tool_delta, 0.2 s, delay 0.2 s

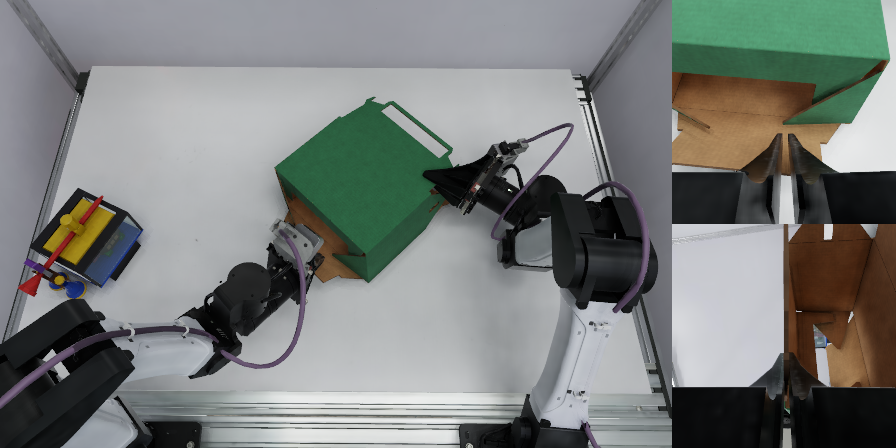R 175 744 437, -81 -2 59, -10 99 -10, 3. L -30 783 291, 62 30 72, 76 -1 -65, 0. Camera 860, 0 91 42, 100 0 0

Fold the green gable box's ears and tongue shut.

R489501500499494501497 L490498497501496501500
